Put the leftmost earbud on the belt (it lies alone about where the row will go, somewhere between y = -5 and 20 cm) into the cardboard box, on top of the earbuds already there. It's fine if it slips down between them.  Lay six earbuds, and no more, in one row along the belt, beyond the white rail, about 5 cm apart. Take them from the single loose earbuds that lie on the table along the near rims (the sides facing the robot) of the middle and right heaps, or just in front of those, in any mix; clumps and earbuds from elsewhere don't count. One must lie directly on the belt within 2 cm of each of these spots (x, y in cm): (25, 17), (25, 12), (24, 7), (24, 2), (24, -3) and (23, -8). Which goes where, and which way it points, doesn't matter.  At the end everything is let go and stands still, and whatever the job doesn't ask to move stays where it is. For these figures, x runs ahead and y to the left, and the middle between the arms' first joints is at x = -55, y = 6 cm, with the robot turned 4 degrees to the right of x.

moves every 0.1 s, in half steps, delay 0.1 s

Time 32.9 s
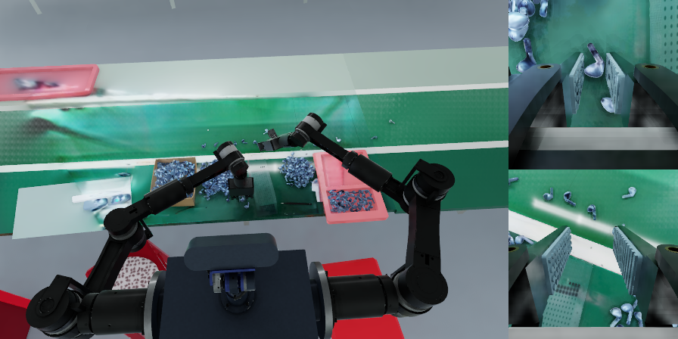C556 R507754453473577557591501542037 L481782401498597522600500508019

L500500500500500500495
L500500500500500500493
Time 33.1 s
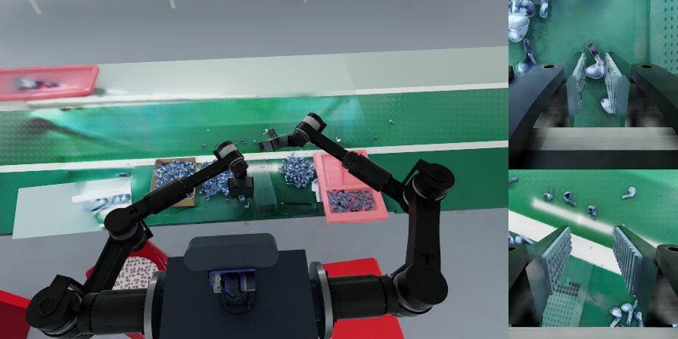C556 R507754453473577557591501542037 L481782401498598522600500508017

L500500500500500500495
L500500500500500500495
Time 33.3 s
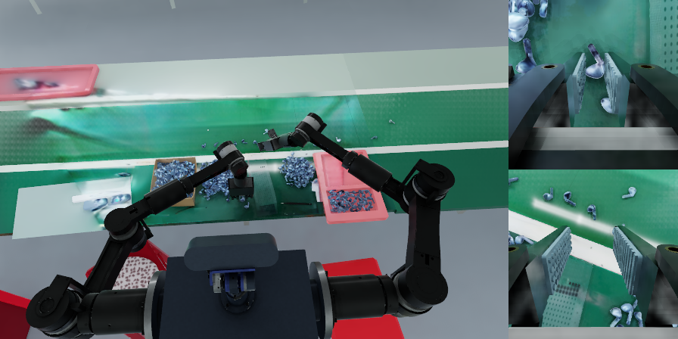C556 R507754453473577557591501542037 L481782401498598522600500507017

L500500500500500500507
L500474496
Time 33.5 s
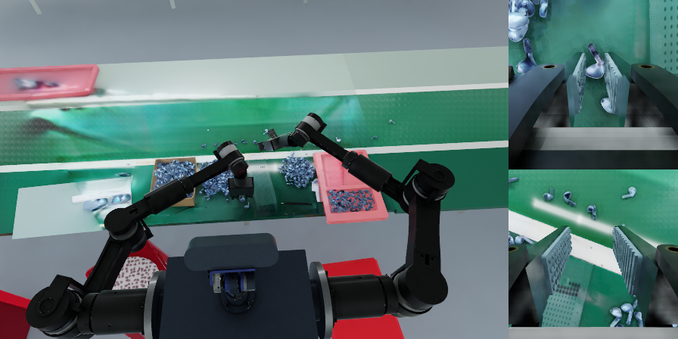C556 R507754453473577557591501542037 L481782401498598522600500507017

L500448492
L496418508502502498500
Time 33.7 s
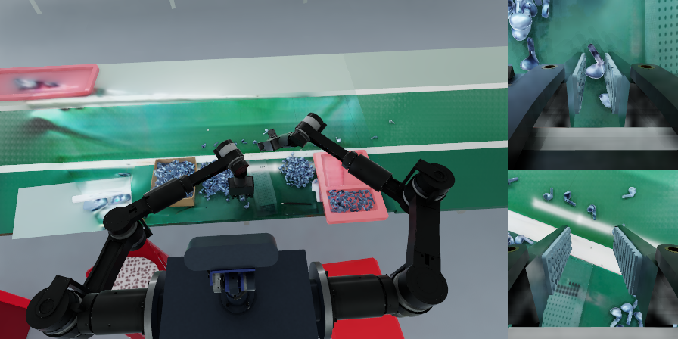C556 R507754453473577557591501542037 L481779400498598522600500507017

L493396522506504498500
L476424569516508497500
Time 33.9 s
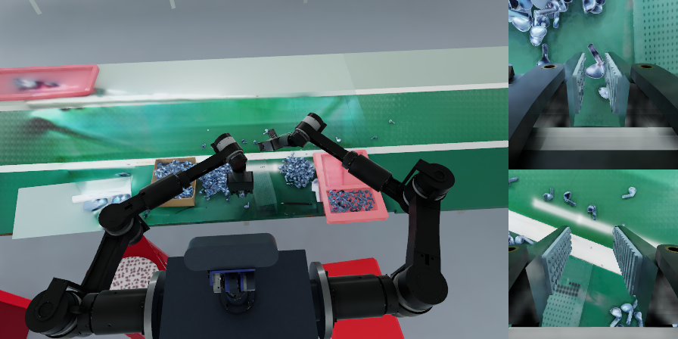C556 R507754453473577557591501542037 L481769401499597523600499507017

L463462610524512495500
L454484627528512498500
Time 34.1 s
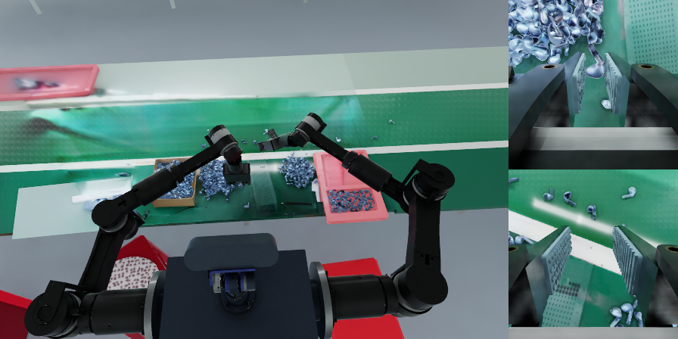C556 R507754453473577557591501542037 L477761414502595533600497501017

L456494630528514498500
L456498628528514498500
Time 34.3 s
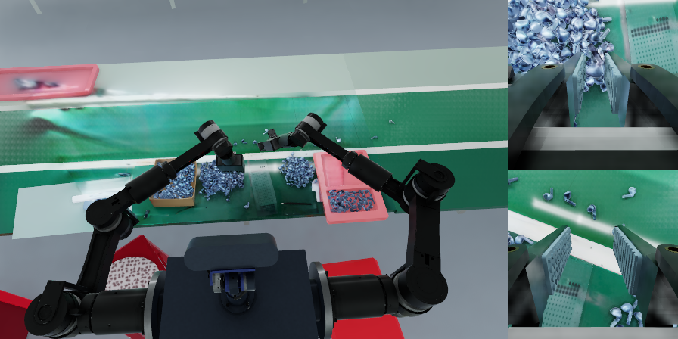C556 R507754453473577557591501542037 L474760424504591540600497496017

L454498627528512498500
L456512626528512498500
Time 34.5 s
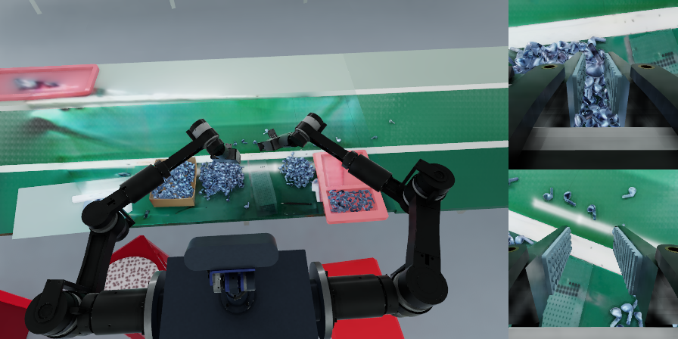C556 R507754453473577557591501542037 L470760438508586550599497490017

L456526624528510498500
L464556604524508499500
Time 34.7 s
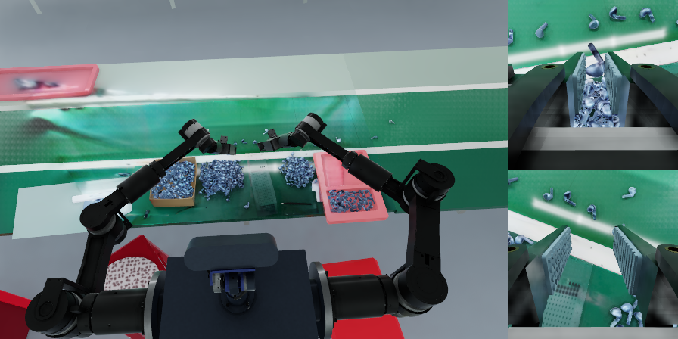C556 R507754453473577557591501542037 L464762456512579560599498484017

L471580584520508501500
L487572557512506501500
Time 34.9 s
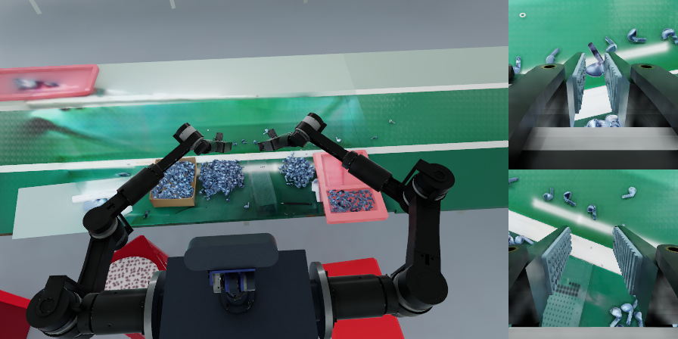C556 R507754453473577557591501542037 L460771466513574566598500481017

L498558540
L504542528
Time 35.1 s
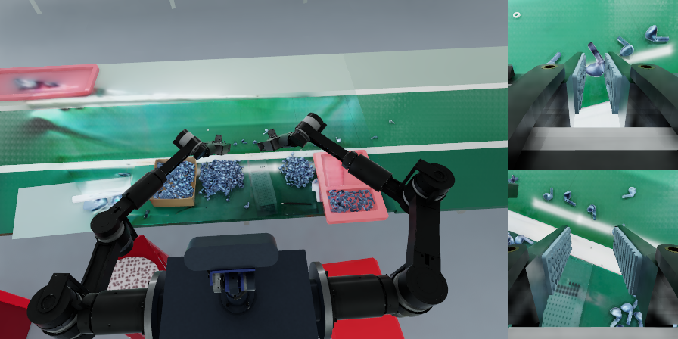C556 R507754453473577557591501542037 L459776470513573567598501480017

L505532520
L508516508
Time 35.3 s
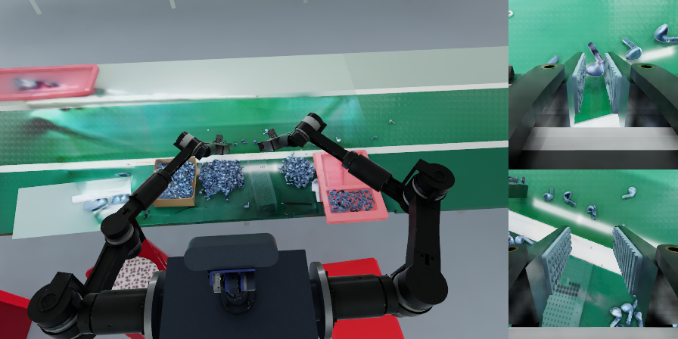C556 R507754453473577557591501542037 L459781473513573567598501480017

L506504500
hold
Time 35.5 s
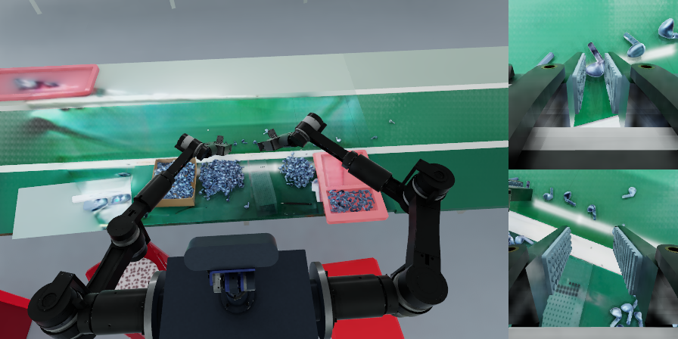C556 R507754453473577557591501542037 L460782473514573567598500480017

hold
hold
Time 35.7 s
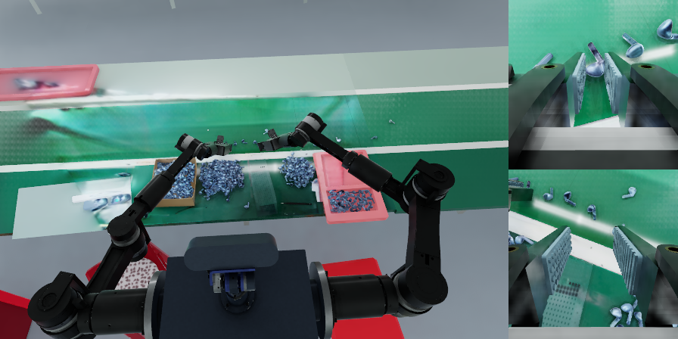C556 R507754453473577557591501542037 L460782473514573567598500480017

L500500500502500500516
L498500500502500500516
L493478486500500500513
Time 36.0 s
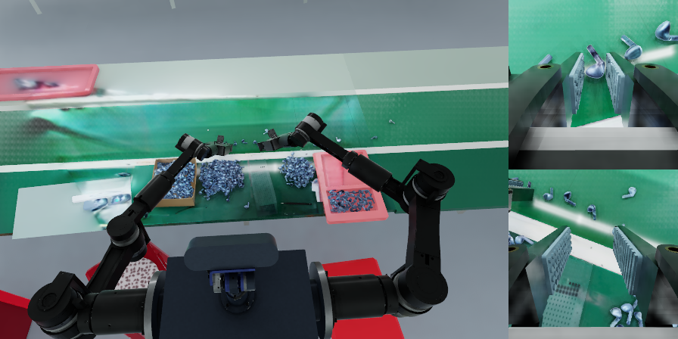C556 R507754453473577557591501542037 L460781473514572568598500480024

L490458473
L483440447496502502505
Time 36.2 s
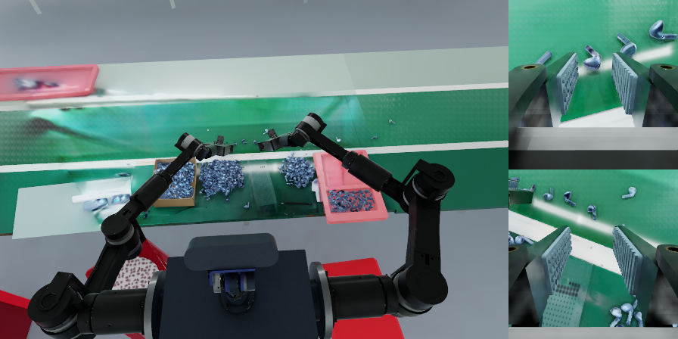C556 R507754453473577557591501542037 L460779471514573567598499480031

L479428421492500504505
L475422414492500504508
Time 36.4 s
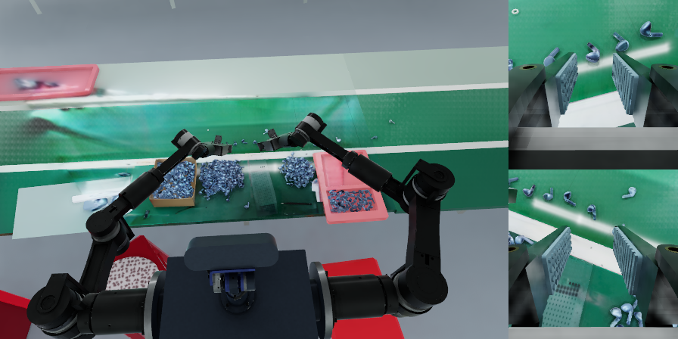C556 R507754453473577557591501542037 L458770461514575564598500480033

L477422412490500503507
L480438429492500502507
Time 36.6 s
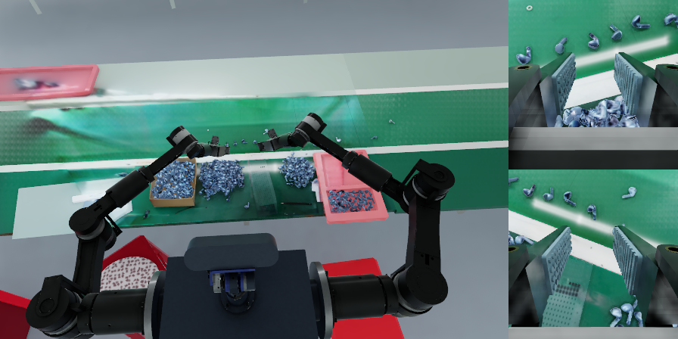C556 R507754453473577557591501542037 L456761451513578561598500479037

L487452445494500502505
L490474473
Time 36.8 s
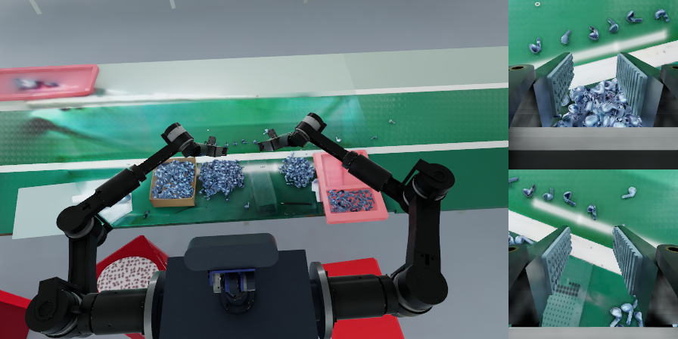C556 R507754453473577557591501542037 L454757445512580559598500479040

L496492496
hold
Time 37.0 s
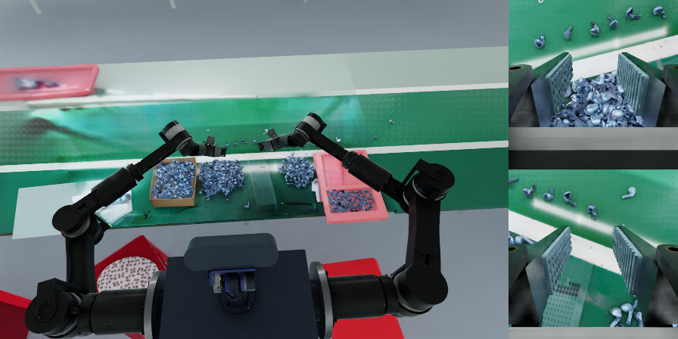C556 R507754453473577557591501542037 L454755445512580559598500479040

hold
hold
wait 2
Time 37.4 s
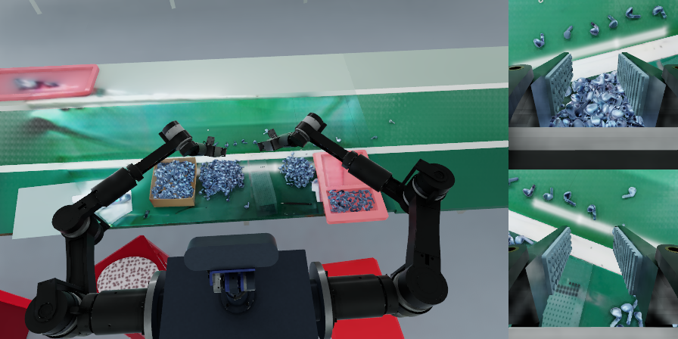C556 R507754453473577557591501542037 L454755445512580559598500479040

hold
hold
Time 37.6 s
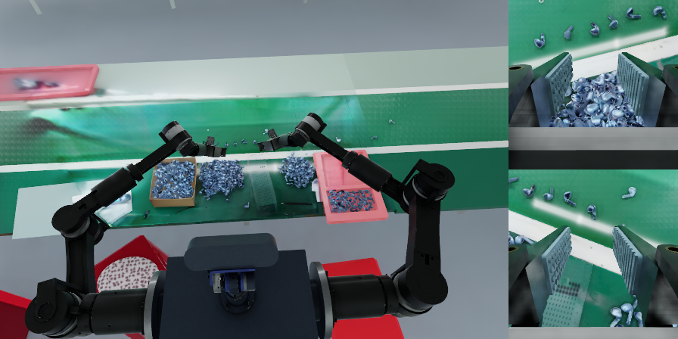C556 R507754453473577557591501542037 L454755445512580559598500479040

hold
hold
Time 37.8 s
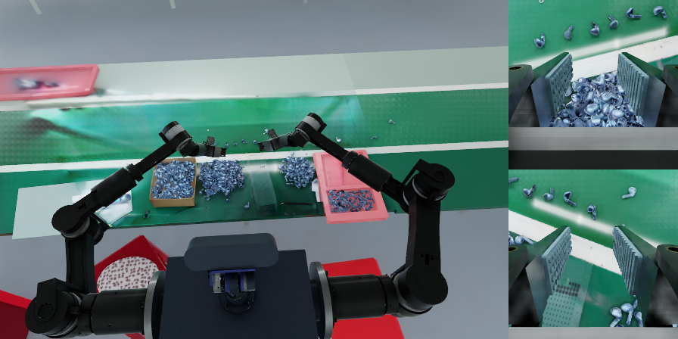C556 R507754453473577557591501542037 L454755445512580559598500479040

hold
hold
